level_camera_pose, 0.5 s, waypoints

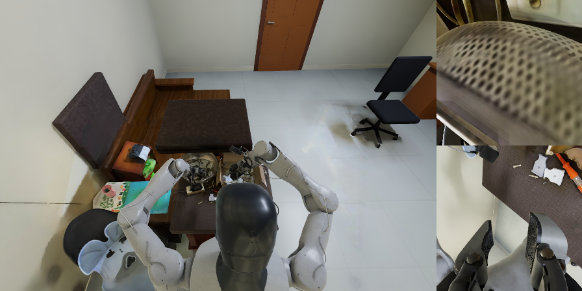R 46 866 553, -70 72 -7, 70 69 18, 34. L -120 1036 671, 51 80 32, -85 52 6, 43. Camera 1078, -1 75 66, 100 2 0
R511716388430572493570569518034 L470759418551580532415552506043

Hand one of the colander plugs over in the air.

R512717388431572494570569518033 L471761418552579533415553506043
